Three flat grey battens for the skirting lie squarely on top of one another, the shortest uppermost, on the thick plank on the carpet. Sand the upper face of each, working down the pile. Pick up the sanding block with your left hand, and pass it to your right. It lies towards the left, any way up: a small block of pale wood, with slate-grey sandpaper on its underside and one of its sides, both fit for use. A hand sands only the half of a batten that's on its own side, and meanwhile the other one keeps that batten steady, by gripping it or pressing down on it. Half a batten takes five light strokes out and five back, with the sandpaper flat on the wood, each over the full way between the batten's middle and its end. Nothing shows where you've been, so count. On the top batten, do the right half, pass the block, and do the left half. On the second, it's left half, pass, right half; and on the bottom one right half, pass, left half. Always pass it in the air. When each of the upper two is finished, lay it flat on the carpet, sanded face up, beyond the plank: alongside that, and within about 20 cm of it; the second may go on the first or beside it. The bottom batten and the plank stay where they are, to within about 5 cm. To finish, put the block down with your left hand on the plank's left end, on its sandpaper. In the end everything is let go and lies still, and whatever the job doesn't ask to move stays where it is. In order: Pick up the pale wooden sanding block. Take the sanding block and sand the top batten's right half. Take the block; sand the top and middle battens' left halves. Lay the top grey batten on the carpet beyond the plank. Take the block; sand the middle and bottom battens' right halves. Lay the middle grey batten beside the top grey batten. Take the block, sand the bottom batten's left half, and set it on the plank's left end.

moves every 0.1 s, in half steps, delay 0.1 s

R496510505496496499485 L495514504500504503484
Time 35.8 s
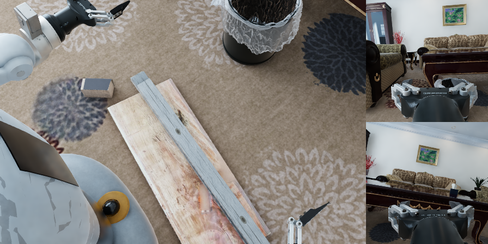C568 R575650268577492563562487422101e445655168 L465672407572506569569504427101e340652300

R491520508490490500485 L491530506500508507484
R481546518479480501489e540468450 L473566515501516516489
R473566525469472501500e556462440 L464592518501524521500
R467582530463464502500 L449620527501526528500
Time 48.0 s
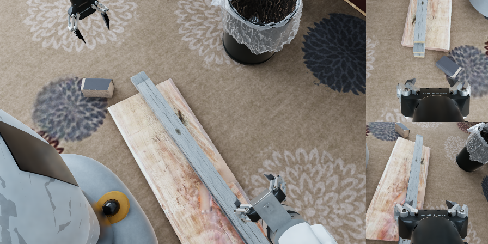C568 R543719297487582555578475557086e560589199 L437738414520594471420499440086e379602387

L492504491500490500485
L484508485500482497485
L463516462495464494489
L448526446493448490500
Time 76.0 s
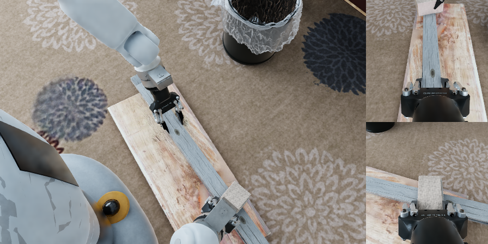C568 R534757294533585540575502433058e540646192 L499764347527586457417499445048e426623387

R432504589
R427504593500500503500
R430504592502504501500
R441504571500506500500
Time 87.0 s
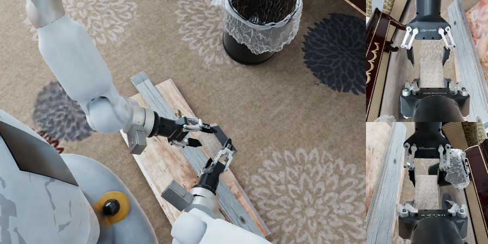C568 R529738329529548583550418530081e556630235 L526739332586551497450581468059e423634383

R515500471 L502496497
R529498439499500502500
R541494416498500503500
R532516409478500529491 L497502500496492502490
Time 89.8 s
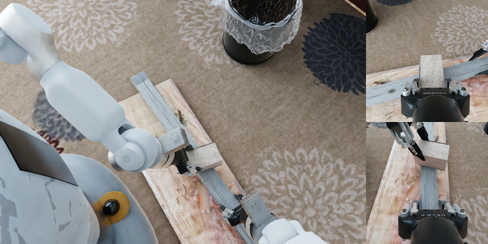C568 R534763296472585544584500554048e561617230 L517755322550586515532498405059e412663363

L491512496
L491512496
L491512496
L491512496
L491512496
L491512496
L491512496
L491512496
L491512496
L491512496
L491500496
L491490496
L492492494
L499494494
hold
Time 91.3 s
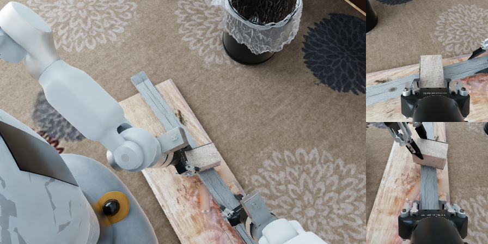C568 R534763296472585544584500554048e561617230 L516754321549586514532498405059e411663364

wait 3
L498506499
L498512499
L487512518502490501490
L476508535503482502490
L454506568503468502490
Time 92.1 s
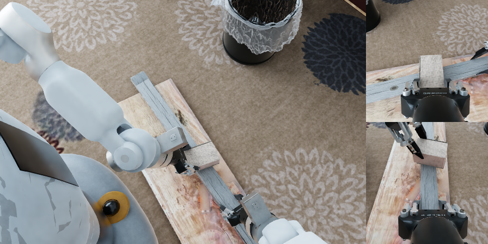C568 R534763296472585544584500554048e561617230 L515755323548586517536498407059e410663364

L438506598502456501490
L433504608500458503490
L433504608500462503490
L434504610502472501490
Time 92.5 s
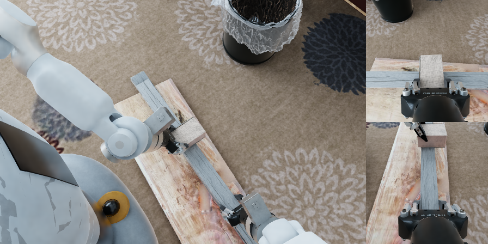C568 R534763296472585544584500554048e561617230 L505755339542586528558499418059e403661365

L432504609502480501490
L427504613502488501490
L425504609500494503490
L421504611500500503490
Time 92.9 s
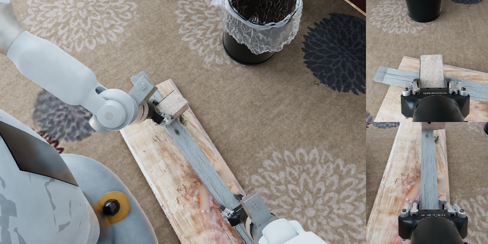C568 R534763296472585544584500554048e561617230 L491755364537586535570499428059e390651372

L421504611500506500490
L433504588500506500490
L447504563499506502490
L472502527
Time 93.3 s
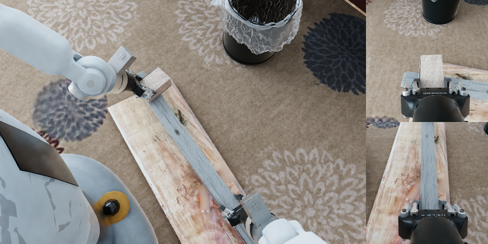C568 R534763296472585544584500554048e561617230 L478755382539586532567497426059e379638377

L483500515
L497504498
L500506497
L498506499
L498506499
L498506499
L497506498
L497506498
L497506498
L497504498
L497504498
L497506498
L497506498
L497504498
L497504498
L497506498
L497498498
L497490498
L497490498
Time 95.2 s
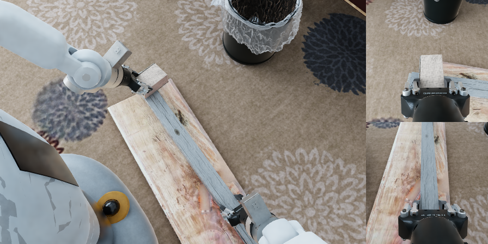C568 R534763296472585544584500554048e561617230 L475755385539587532566498425059e377635378

L502494501
hold
hold
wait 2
L500504503500500500504
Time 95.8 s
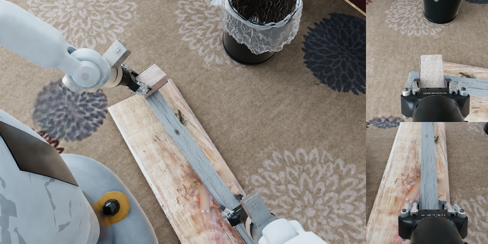C568 R534763296472585544584500554048e561617230 L475755385539587531566497425059e376634378

L500510500498500499500
L505508484498506499500
L507506465498514499500
L523504437498526499500
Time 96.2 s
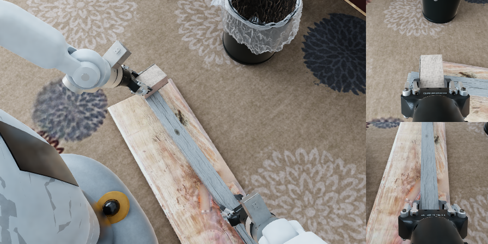C568 R534763296472585544584500554048e561617230 L476755384540586530564497423059e377635378

L536504417500534500500
L552504402498538499500
L559504396496540499500
L559502396497534500500
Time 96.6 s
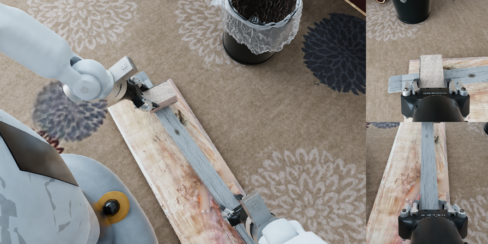C568 R534763296472585544584500554048e561617230 L485755369547586521544498410059e381637378

L559502396498528499500
L559502396498520499500
L558502401500514500500
L562502396497508500500
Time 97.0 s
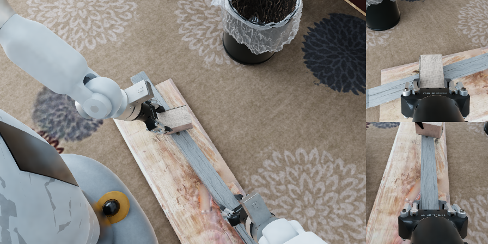C568 R534763296472585544584500554048e561617230 L497756349550586512528497404059e391645377

L562502396
L561502400500498500500
L560502398500494500500
L545502414499492502500
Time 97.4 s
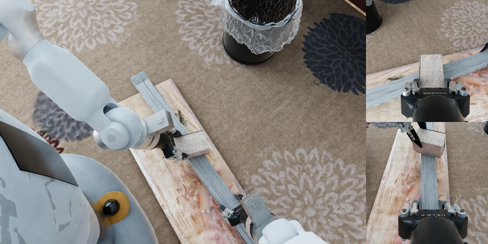C568 R534763296472585544584500554048e561617230 L510756329550586512527497404059e405656370

L530502435499492502500
L500502490502484501500
L478504526503480502500
L456502574503468502500
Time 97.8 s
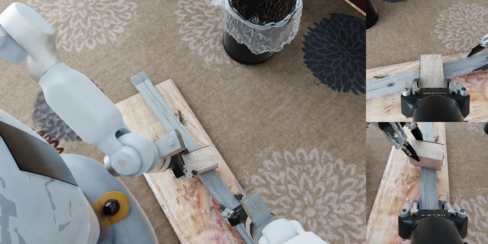C568 R534763296472585544584500554048e561617230 L514756320548586516536498407059e412663364

L442502602502456501500
L437502616502456501500
L438504614502462501500
L438502618502470501500
